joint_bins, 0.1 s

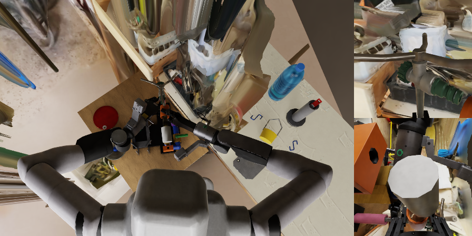R joints 52 54 -92 -112 -28 2 -11, 395 51 153, 47 87 -16, 17 9 98, 37. L joints -55 54 102 -104 -63 -18 23, 485 72 85, 78 -56 -26, -58 -81 1, 12. Camera 46 10 1223, 30 -1 -95, 3 -100 1

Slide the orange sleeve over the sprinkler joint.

128 128 127 129 122 127 125 0 128 128 128 128 128 128 128 0
